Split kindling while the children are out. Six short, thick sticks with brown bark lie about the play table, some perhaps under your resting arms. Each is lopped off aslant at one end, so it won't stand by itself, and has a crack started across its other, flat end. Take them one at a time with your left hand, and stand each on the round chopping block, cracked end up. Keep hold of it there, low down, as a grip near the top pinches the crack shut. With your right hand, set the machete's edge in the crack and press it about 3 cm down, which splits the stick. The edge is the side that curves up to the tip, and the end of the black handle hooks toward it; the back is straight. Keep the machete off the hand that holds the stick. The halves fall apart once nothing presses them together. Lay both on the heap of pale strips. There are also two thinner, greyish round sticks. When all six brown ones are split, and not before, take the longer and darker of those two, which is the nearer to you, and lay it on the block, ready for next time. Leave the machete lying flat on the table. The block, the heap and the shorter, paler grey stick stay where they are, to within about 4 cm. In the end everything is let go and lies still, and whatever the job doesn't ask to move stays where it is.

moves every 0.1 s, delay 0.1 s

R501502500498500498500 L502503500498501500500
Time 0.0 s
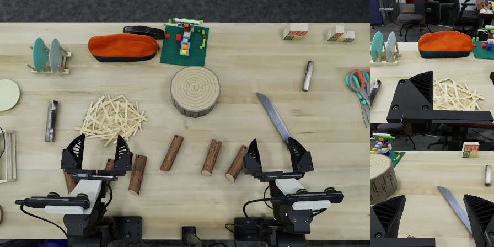C579 R562678273497509600600499503093 L441671273502504600600502498093

R503504500496500497500 L503505500496501499500
R507508500492500493500 L507511499490503498500
R510508499488499489500 L510513498486504498500
R514506498484497485491 L517512495482506497494
R515501498482494482491 L521508493480507496494
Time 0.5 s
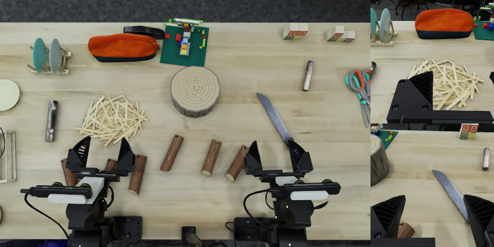C579 R565687272500525597600495502091 L443681273504522597600500496092

R518504497478490482488 L523512489475507496492
R520508497475486482492 L522516487472506497495
R523509496475481486490 L521515483470505498493
R523508497476477490493 L520513481470505500495
R523504499481474495490 L518509479470504502493
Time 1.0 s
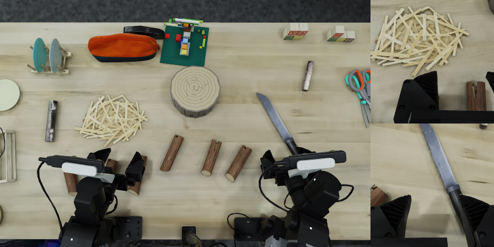C579 R576698268500566575598485513073 L452695265514566574599494486080

R523501501486473499493 L517507477470504503495
R522497504493476501493 L514504476470503505493
R520495506497479502500 L513502475471503507495
R515492508502483502500 L511498477474502508493
R513491509504487501500 L509496480477502509495
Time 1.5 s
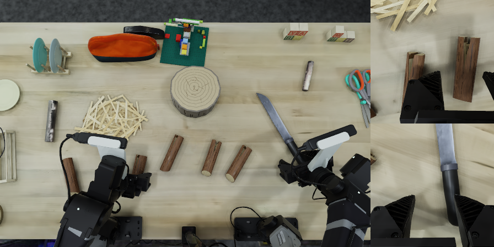C579 R585705264479584551593501536062 L457704251509596526598495482069

R508490509506491500500 L507494485482501508495
R506489510507494499500 L506493491487501507500
R504489510506496499500 L505493496492501505500
R504490509505497500500 L505493499496501503500
R504490509505498500500 L505493503
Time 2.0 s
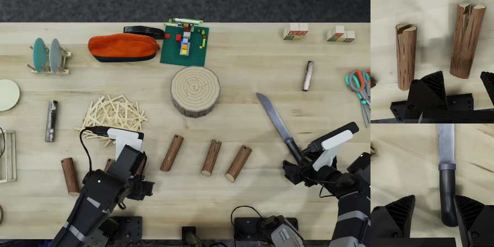C579 R587705264474583549590502544062 L458705242498600497598502480063

R504490508505498500500 L505493506
R503492507504499500500 L504493506
R501495504 L504493506
R500498502 L504493506
L504493507
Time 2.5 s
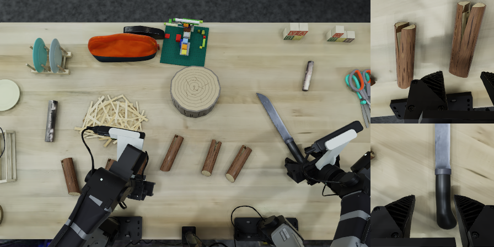C579 R587703266474581552589500545062 L458704242497600496598502480063

L502495505
L501498503
hold
hold
hold
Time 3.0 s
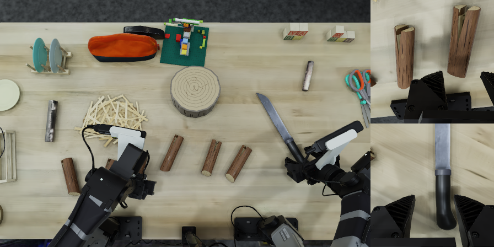C579 R587703266473581553589500545062 L459703243497600498598502479063

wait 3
R502501502 L500502500
R503502505 L500503499
R503503506500499500500 L500505499
R504503508 L499507499
R503502509 L499508498
R503501510 L498510496499501501500
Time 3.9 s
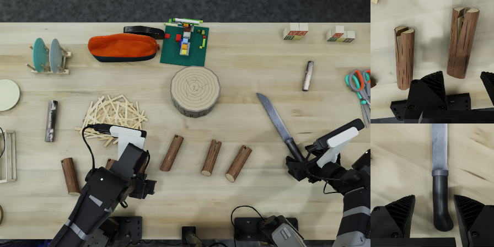C579 R589704267473581552589501545062 L460703244498600499598502479063

R502501509 L497511495
R501504508500499499500 L497514494498501501495
R499506507 L496516494498501501495
R498506505 L496515493
R498507502 L496515492497501501500
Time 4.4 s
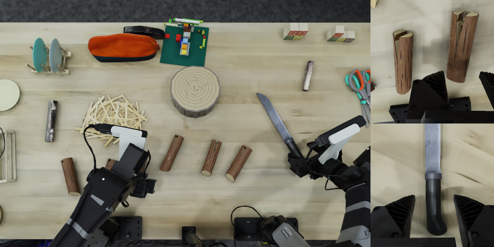C579 R591705270473581553589500545062 L460705244498600500598502479058

R497509501 L496515493
R496510500 L496515493
R494513498 L496515492
R492515496497499501500 L496515492
R490516494497499502500 L496514492
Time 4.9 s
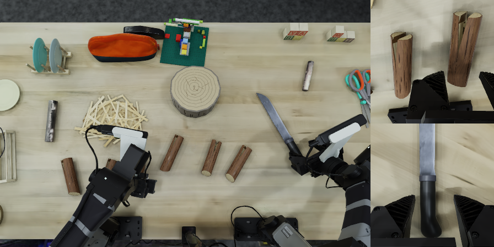C579 R592705272475580554589497545062 L460708244498600500598502479058

R489518493497499502500 L496515493
R489519493497499502500 L496516493
R489518493497499502500 L496515492
R489518493496499502500 L495515492
R490518493497499502500 L496515492
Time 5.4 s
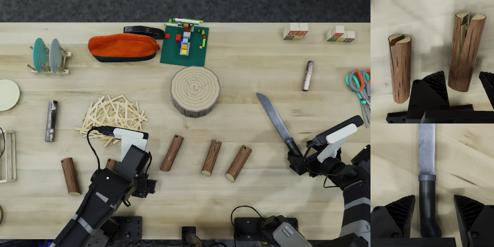C579 R592708272475580554589497545062 L460711244498600499598502479058

R490517493497499502500 L496514492
R489518493496499502500 L495515492
R490518493497499502500 L496515493
R490518493497499502500 L495515492
R489518492497499502500 L496515492
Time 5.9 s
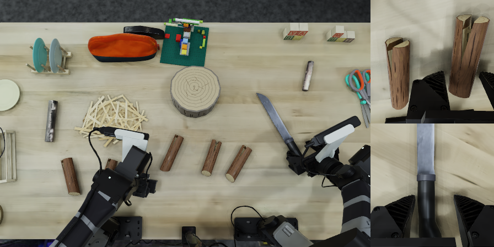C579 R592711272475580554589497545062 L460714244498600500598502479058

R489518493497499502500 L496515492
R489517493497499502500 L495514492
R500500500500500500500 L500500500500500500500
R500500500
L500499500
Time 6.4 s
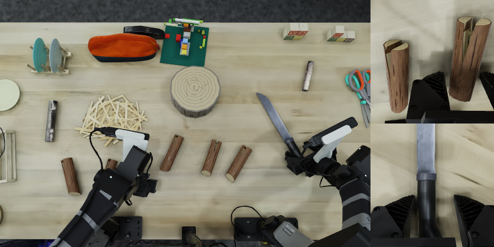C579 R592714272475580554589497545062 L460715244498600500598502479058

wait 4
R496500500500499500500
R493501500499499501500
R491501499498498501500
R489501498497498502500
R491501498498499501500
R495500499
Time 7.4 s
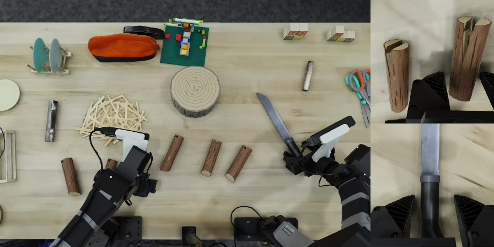C579 R591714272473580553588499547062 L460715244498600500598502479058

R497500498499500500460
R497500498499500500460
R497500498499500500460
R498500499499500500472
R498500498499500500472
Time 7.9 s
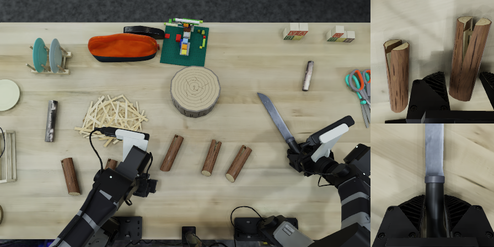C579 R590714272473580553588499547028 L460715244498600500598502479058

R498500498499500500472
R497492499
R496484500
R493464506500499499490
R492444514502497497490
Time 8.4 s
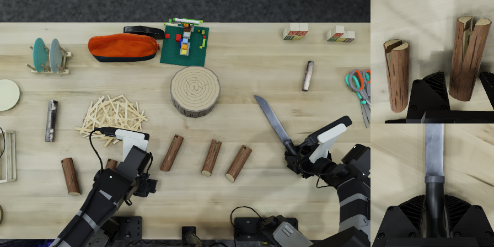C579 R587712269470582549588504547028 L460715244498600500598502479058

R483432524504495495490
R475430529504494495490
R461442531502494497490
R454452532501495498490
R446466533500496499490
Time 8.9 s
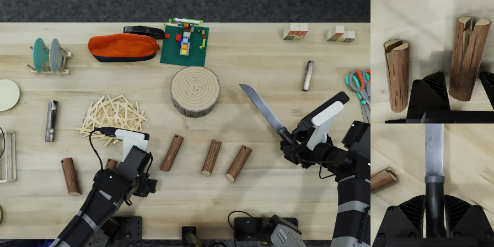C579 R573689277467583545581500559028 L460715244498600500598502479058

R443474534500497499490
R441485537500498500490
R441493540500499500490
R441504540500500501490
R440509540500500502490
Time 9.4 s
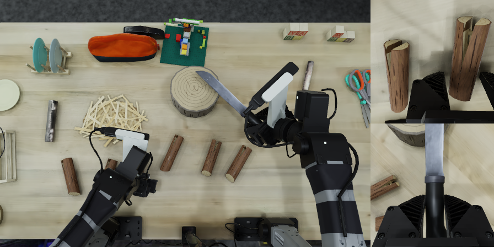C579 R547681288462583541572498570028 L460715244498600500598502479058

R444512538501501502490
R447514537501502502490
R462511530501503501490
R475507525501504500490
R490501519502504500490
